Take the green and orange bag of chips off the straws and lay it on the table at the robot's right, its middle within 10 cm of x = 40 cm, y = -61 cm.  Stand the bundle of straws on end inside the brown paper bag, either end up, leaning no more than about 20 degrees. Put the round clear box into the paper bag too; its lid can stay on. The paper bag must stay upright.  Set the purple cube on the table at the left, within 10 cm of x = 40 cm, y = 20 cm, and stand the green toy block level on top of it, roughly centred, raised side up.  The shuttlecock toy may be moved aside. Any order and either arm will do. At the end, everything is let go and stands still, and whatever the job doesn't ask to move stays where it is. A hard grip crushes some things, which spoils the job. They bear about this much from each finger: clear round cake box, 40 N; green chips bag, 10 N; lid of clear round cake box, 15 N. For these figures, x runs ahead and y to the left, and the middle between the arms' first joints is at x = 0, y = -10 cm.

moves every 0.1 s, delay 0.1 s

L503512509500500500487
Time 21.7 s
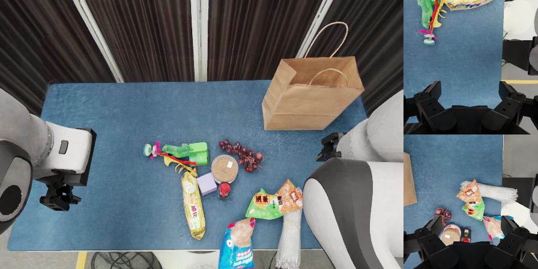C568 R562640280501600500497500400085e555554162 L433639282499600499496499400085e431555164

L507523518500501500487
L510535526500501500490
L510533521
L512538522
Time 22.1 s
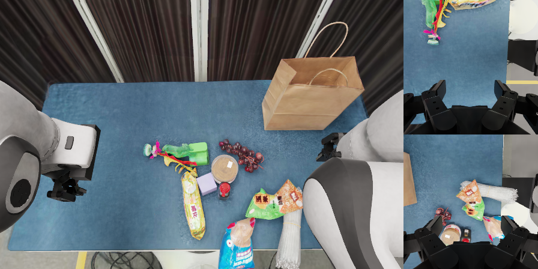C568 R562640280501600500497500400085e555554162 L434643287499600500496500400072e431553169

L513539524
L515541528
L514534523
L515536525499500499500
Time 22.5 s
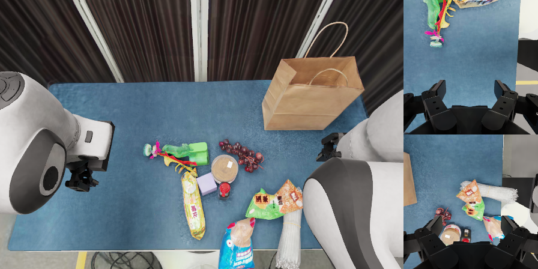C568 R562640280501600500497500400085e555554162 L436653293499600500494500400072e431549180

L515536528
L516538531
L514532526
L515534528
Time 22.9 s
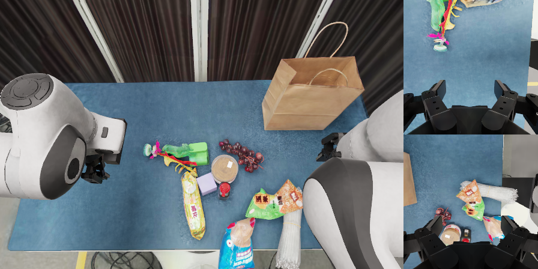C568 R562640280501600500497500400085e555554162 L438662300499600500493500400072e432547192

L516536530
L517540533500499499500
L515534527
L515536528
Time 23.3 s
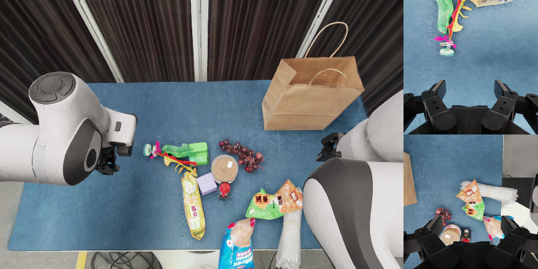C568 R562640280501600500497500400085e555554162 L441671307499600500492500400072e433547205

L515538529
L515539531500499499500
L513535527
L512533524
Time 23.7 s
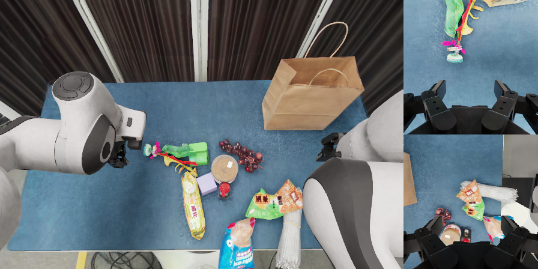C568 R562640280501600500497500400085e555554162 L444681314500600500492500400072e434549218

L510530521
L509526518
L508523516
L507520513
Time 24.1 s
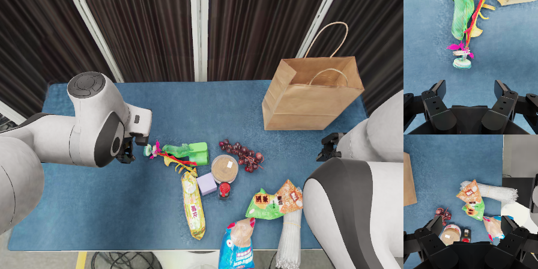C568 R562640280501600500497500400085e555554162 L446688318501600500492500400072e434552228

L507517511
L506515510
L506514509
L505514509
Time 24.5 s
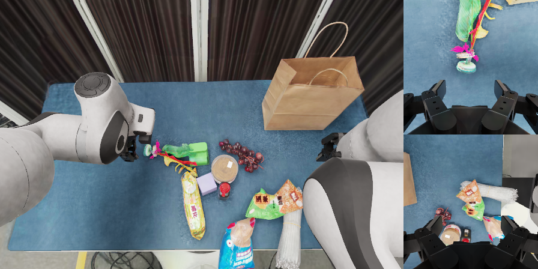C568 R562640280501600500497500400085e555554162 L447692321501600500492500400072e435554233

L505514509
L504512507
L504509506
L504507504
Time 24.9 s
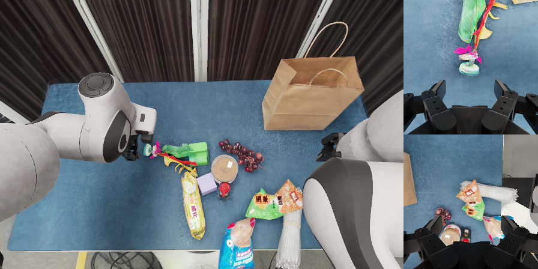C568 R562640280501600500497500400085e555554162 L447694322501600499492500400072e435555235

L503505504
L503504503
L503504503
L503504502
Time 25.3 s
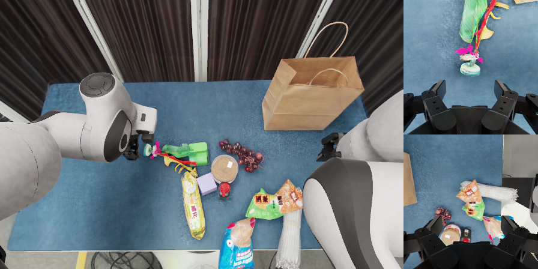C568 R562640280501600500497500400085e555554162 L447695323501600500492500400072e435555236

L502504502
L501503501
hold
hold
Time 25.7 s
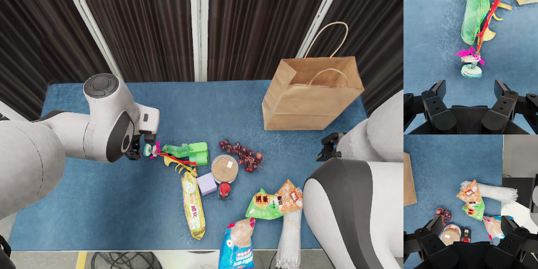C568 R562640280501600500497500400085e555554162 L448696323500600500493500400072e435556237

hold
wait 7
L500508498500507500500
L500517497500512500500
L501525497500512500500
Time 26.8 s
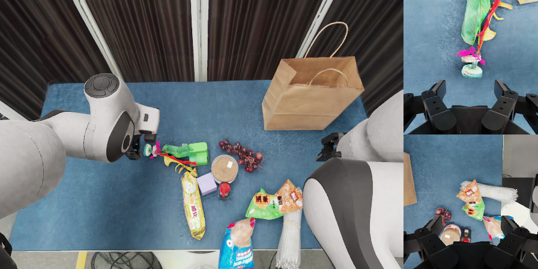C568 R562640280501600500497500400085e555554162 L448696323500600500491500400072e435556238

L501529496499510500500
L500528496499507499500
L500524497499506499500
L499518499500505499500
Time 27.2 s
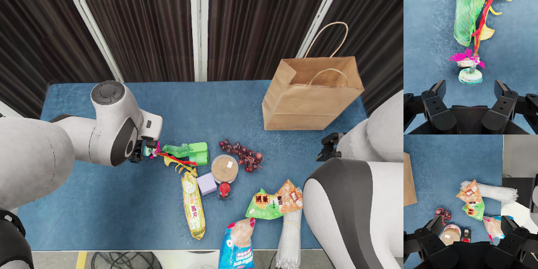C568 R562640280501600500497500400085e555554162 L449703323499600500484500401072e436559242

L499514500500504499500
L499510500500504499500
L498509501500504499500
L498510501500503500500
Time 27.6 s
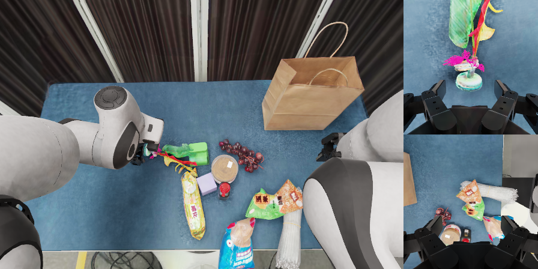C568 R562640280501600500497500400085e555554162 L449707322500600499483499401072e436560244

L498512501500503500500
L498511501
L498508501
L498506502
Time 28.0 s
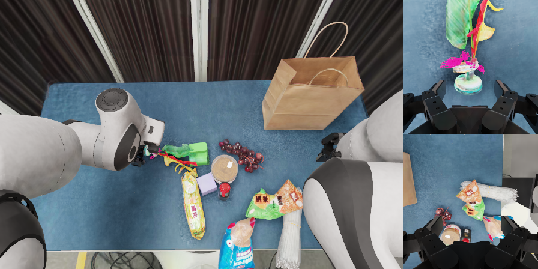C568 R562640280501600500497500400085e555554162 L449709322500600499482499402072e436561246

L498503503
L498503503
L498503503500502499460
L498503502500502499460
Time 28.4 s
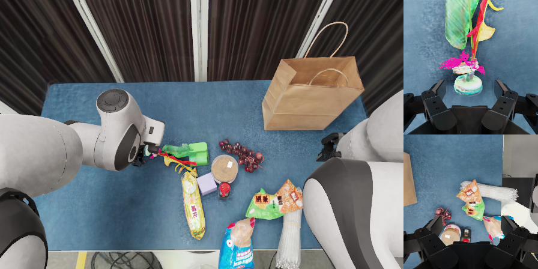C568 R562640280501600500497500400085e555554162 L449709322500600500481499402070e436562246

L498502501500502499460
L498502501500501500460
L500501500500500500460
L501500500500500500460
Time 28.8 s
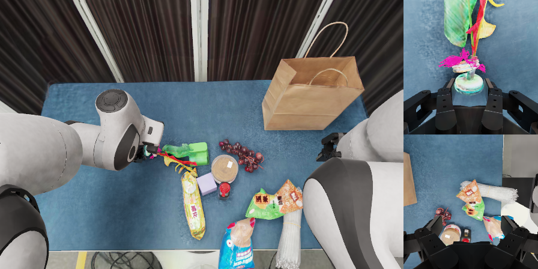C568 R562640280501600500497500400085e555554162 L448710322500600500480500402038e436562247

L501499500500500500465
L501499500500500500465
L501499499500500500465
L501499499
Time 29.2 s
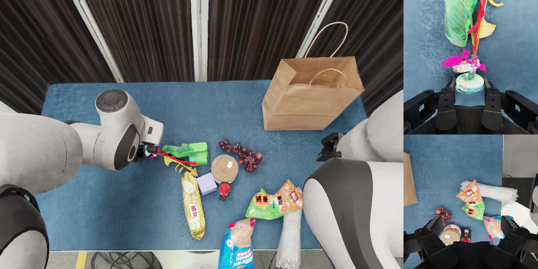C568 R562640280501600500497500400085e555554162 L448710323500600500480500402035e435562247

L501500499
L501500499
L501500499
L501500499
L501500499
L500500499
L500500499
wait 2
L486492501
L473485502
L462477503
L467478502
L465474493
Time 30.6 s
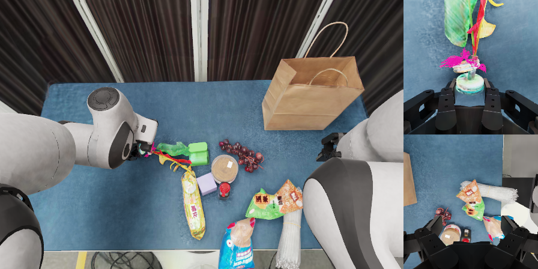C568 R562640280501600500497500400085e555554162 L442708324500600501480501402035e434561246

L466473484499499499490
L463472477
L471476477
L479481465498498500490
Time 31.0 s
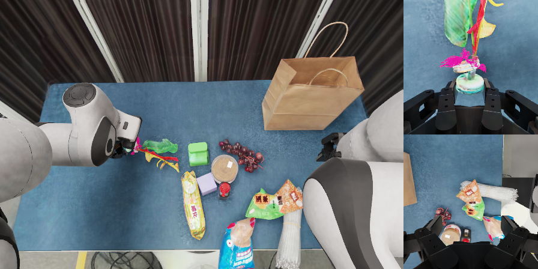C568 R562640280501600500497500400085e555554162 L432703324500600501481501402035e431558241

L488485455498497500490
L493488445498497500490
L495490453
L495490452500497500490
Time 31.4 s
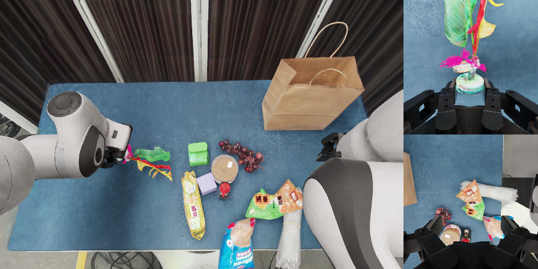C568 R562640280501600500497500400085e555554162 L428701314500600499483499402035e430555235

L496491451501497500490
L496492447501496500490
L497493455501496500490
L497493453501496501490
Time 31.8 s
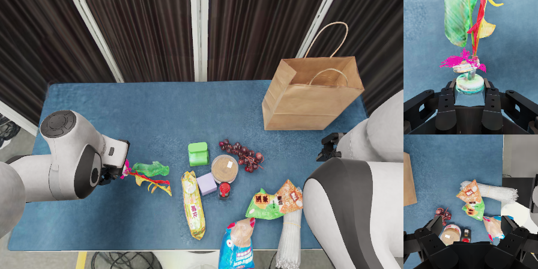C568 R562640280501600500497500400085e555554162 L428700302501600498485499401035e430552227

L497493452502496501490
L497494449502495501490
L497494456502495501490
L497501464502495500490
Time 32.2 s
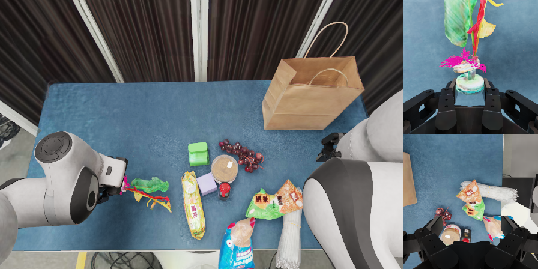C568 R562640280501600500497500400085e555554162 L428701289501600498486498401035e431549219

L497508472502496500490
L497513478501496500490
L497515482500497501490
L498514486
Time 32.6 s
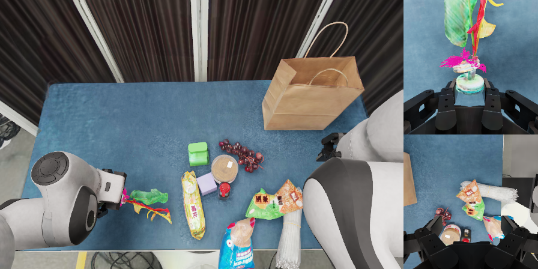C568 R562640280501600500497500400085e555554162 L428702282501600500488500401035e431548216

L498513489
L498512491
L498511493
L498511495
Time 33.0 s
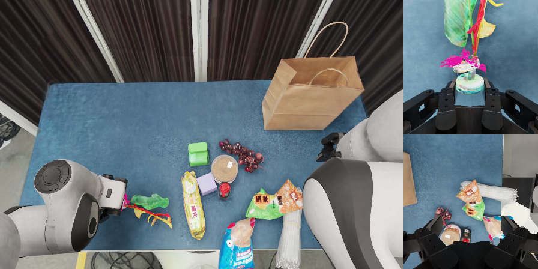C568 R562640280501600500497500400085e555554162 L428706279501600500488500401035e431549219

L498512496
L498511496
L498509497
L498506497
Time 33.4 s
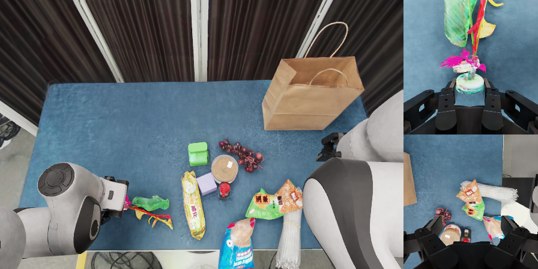C568 R562640280501600500497500400085e555554162 L428709278501600500488500401035e430550222

L498503498
L498502499
L498501499
L498501499
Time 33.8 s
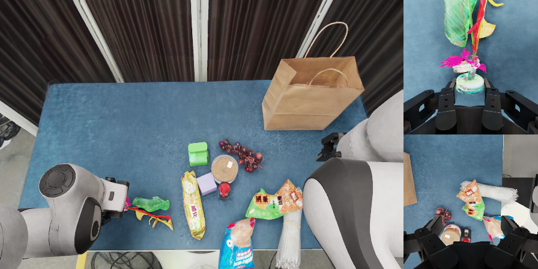C568 R562640280501600500497500400085e555554162 L428710278500600499489500401035e430550224

L498501499
L499501499
hold
hold
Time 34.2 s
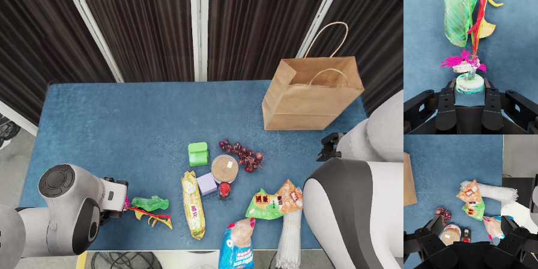C568 R562640280501600500497500400085e555554162 L427710278500600499490499400035e430550224

hold
hold
hold
L501500500500500500529
L500500500500500500529
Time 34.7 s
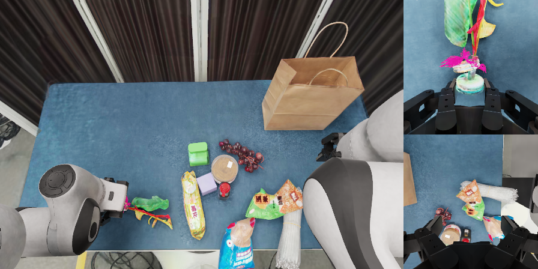C568 R562640280501600500497500400085e555554162 L427710278500600499490499400035e430551224

L500500500500500500529
L500500500500500500522
L500500500500500500513
L500500500500500500505
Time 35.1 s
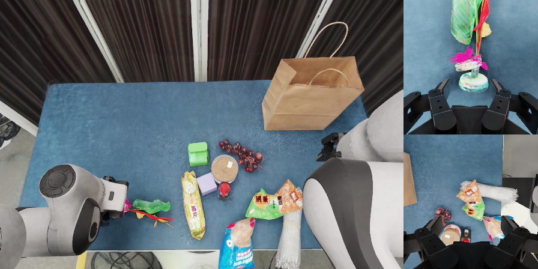C568 R562640280501600500497500400085e555554162 L428710278500600499490499400062e430550224

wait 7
L501478500
L502455500
L507434500500499499500
L513418502502498498500
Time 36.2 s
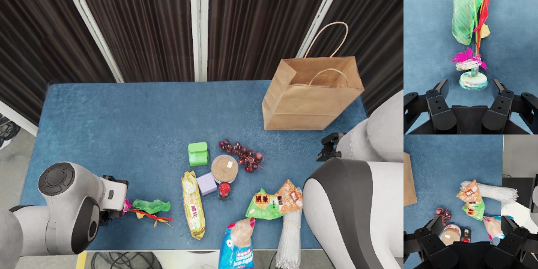C568 R562640280501600500497500400085e555554162 L428706278500600498491498400064e430549218

L527428503503495495520
L540445503503494493520
L550463501502492491517
L555481501500491490509
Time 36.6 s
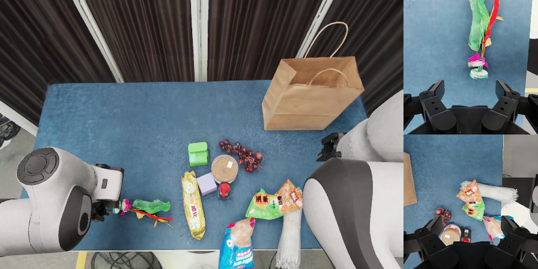C568 R562640280501600500497500400085e555554162 L433688281502600502496502400080e433547196

L557492501499490490500
L558497503499489490500
L545498504499492492500
L545499508500492492500
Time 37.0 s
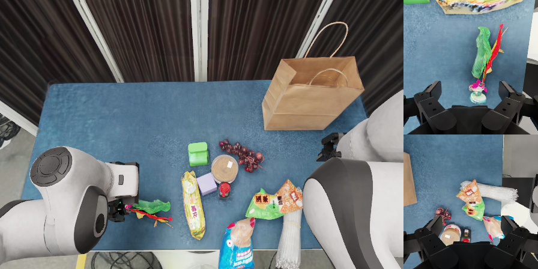C568 R562640280501600500497500400085e555554162 L447685281510599504506503400085e433547192

L547500510500491491500
L554501512500490490500
L545502509500492492500
L546502510500492492500
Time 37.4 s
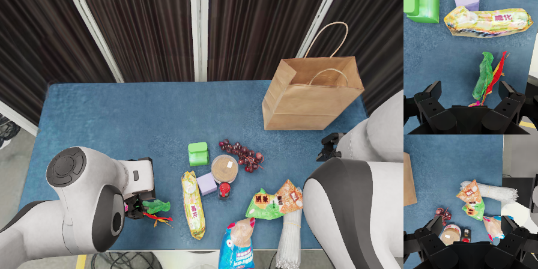C568 R562640280501600500497500400085e555554162 L458685284516599506516503401085e433547195

L549502510500491491500
L554502512500490490500
L545502509499492492500
L546504509499493492500
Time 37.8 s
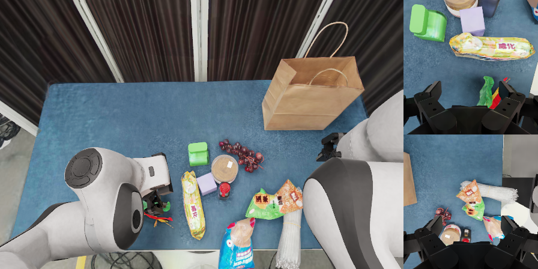C568 R562640280501600500497500400085e555554162 L470686286522597509525503403085e435547200

L548506510500492492500
L551507511500491492500
L545507509500494493500
L538511508499496495500
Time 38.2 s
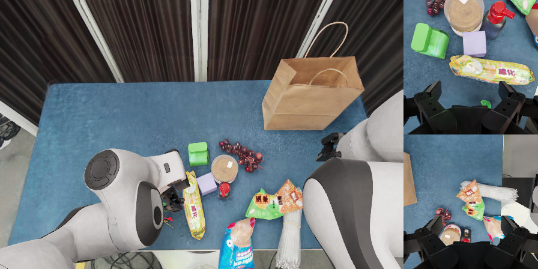C568 R562640280501600500497500400085e555554162 L481687288527595512533502406085e438547206

L532514507499498496500
L527515507500499497500
L525514506
L522512505
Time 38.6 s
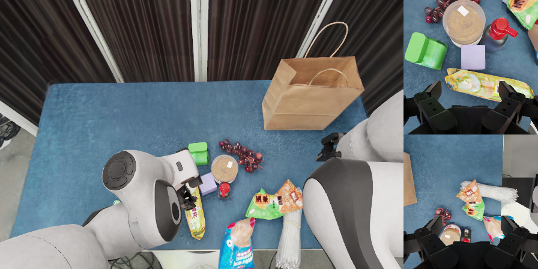C568 R562640280501600500497500400085e555554162 L487691289529595513538500408085e442549213

L520510505500502497500
L519508504501502497500
L518506504501502497500
L518506504501502498500
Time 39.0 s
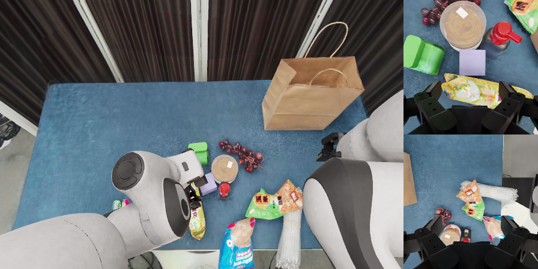C568 R562640280501600500497500400085e555554162 L490694290530595513539500408085e445550218

L518505503501502498500
L516504503501502498500
L514502502501503498500
L512500502501503498500
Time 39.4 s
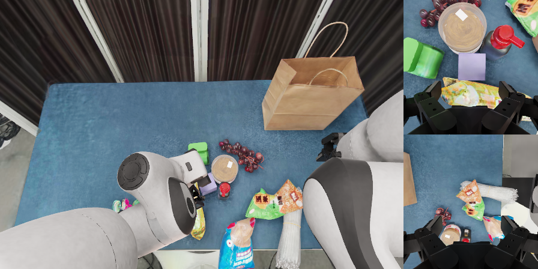C568 R562640280501600500497500400085e555554162 L492696291530595513540500408085e446551220

L511499502501503498500
L510498501501502498500
L510498501501502498500
L509499501
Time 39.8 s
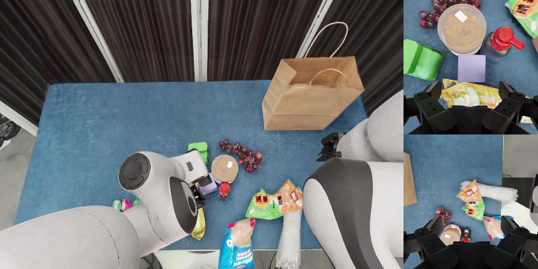C568 R562640280501600500497500400085e555554162 L493696291531594513539500408085e447551221

L506500501
L503500501
hold
hold
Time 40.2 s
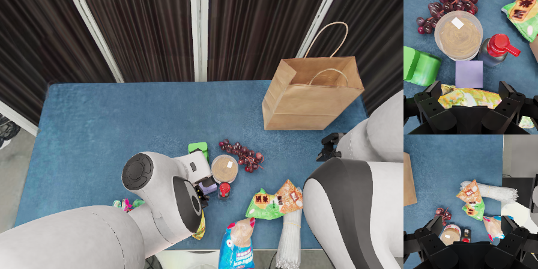C568 R562640280501600500497500400085e555554162 L496696291532594513538500407085e447551221

L498500500
hold
hold
hold
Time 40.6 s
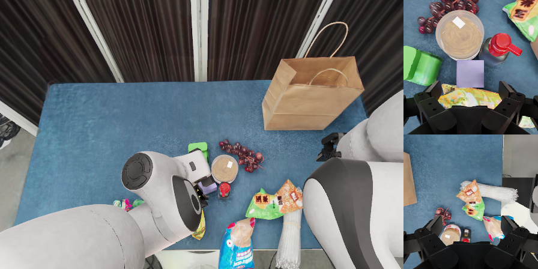C568 R562640280501600500497500400085e555554162 L495696291532594513538500407085e448551221

hold
L504510501
L507518503
L509523504
L510525506
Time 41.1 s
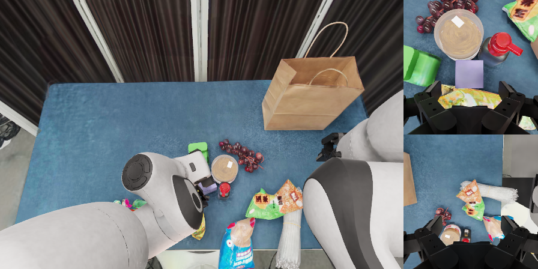C568 R562640280501600500497500400085e555554162 L496697291533594513538499408085e449552223

L511522506
L510518506
L508512506
L506509505
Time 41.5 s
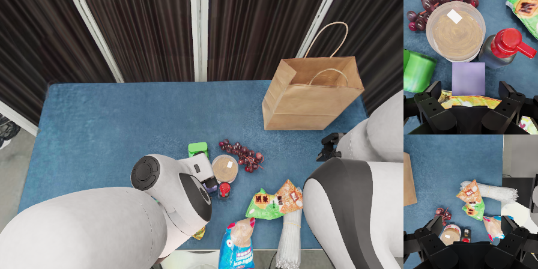C568 R562640280501600500497500400085e555554162 L498704292532594512538499407085e452555229

L505508505
L505508504
L505509504
L505509504
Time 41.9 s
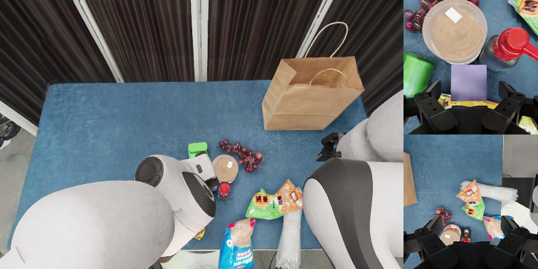C568 R562640280501600500497500400085e555554162 L499706292532594512538499407085e454557232

L504506504
L503504504
L502501504
L502500504
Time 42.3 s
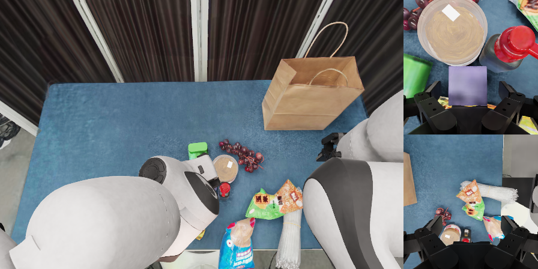C568 R562640280501600500497500400085e555554162 L499708292532594512538499407085e455559234

L502499504501499500460
L501499503501499500460
L501499503500499500460
L500500502500500500460
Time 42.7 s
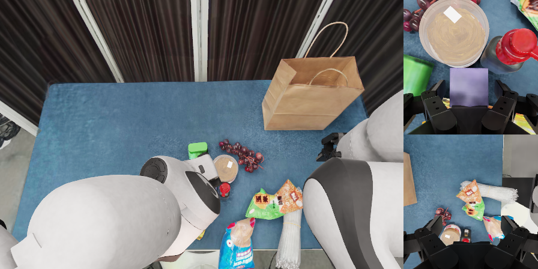C568 R562640280501600500497500400085e555554162 L500708293532594513538500408068e455559235

L500500501500500500460
L500500500500500500460
L500501500500500500460
L500501500500500500460
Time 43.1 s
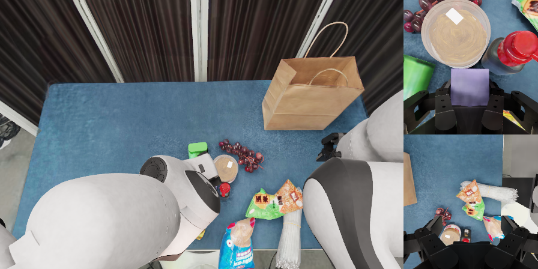C568 R562640280501600500497500400085e555554162 L500708293532594513539500408045e455559235

L500501500500500500460
hold
hold
hold
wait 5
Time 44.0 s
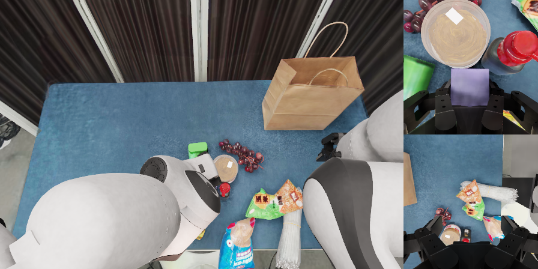C568 R562640280501600500497500400085e555554162 L500708293532594513538500408045e455559235

L499477500
L498454500
L482439500499501500490
L465429494499501499490
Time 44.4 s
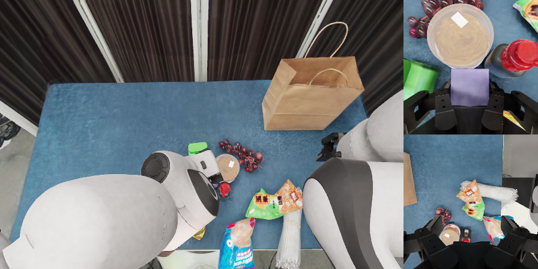C568 R562640280501600500497500400085e555554162 L501704296531594514537501407045e453557233

L450443487498502499490
L443462482497502499490
L441480480497503499490
L454491481497503500490
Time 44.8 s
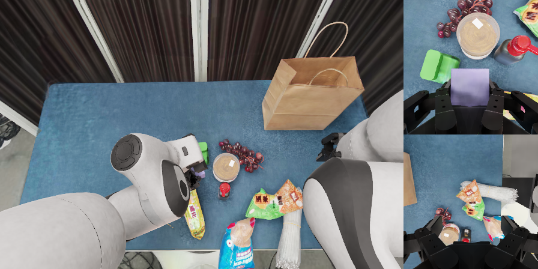C568 R562640280501600500497500400085e555554162 L489690300532594514535502406045e444550220

L457495484497505500490
L458496486497506500490
L454495489498506499490
L461494489498505499490
